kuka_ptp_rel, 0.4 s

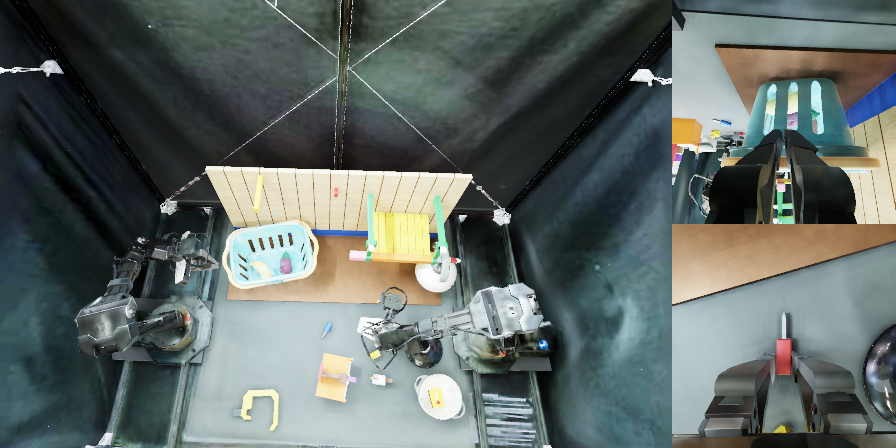R joints 7 11 32 -22 56 128, 20 -154 13, 33 -9 -94, -27 -96 0, 13. L joints 107 -22 60 -50 74 127, 177 362 112, 4 -76 -65, 100 5 -1, 0. Camera -216 12 1228, 44 -1 -90, 2 -100 2

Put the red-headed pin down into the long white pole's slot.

R: PTP_REL {A1 -0.28, A2 -1.53, A3 -0.64, A4 1.06, A5 1.97, A6 -1.28}
R: GRIP(0.0)
